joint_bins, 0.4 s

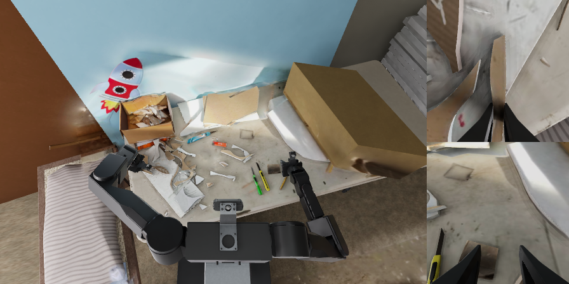R joints -2 41 11 -102 -40 -3 39, 449 -321 108, 79 18 -58, 22 -98 0, 41. L joints 74 -51 -112 57 -19 -51 33, 430 469 29, -5 -13 -99, -92 38 0, 11. Camera -110 25 1355, 47 3 -88, 2 -100 -2

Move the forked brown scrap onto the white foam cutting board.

128 128 128 128 128 128 128 107 129 125 129 133 127 131 125 65
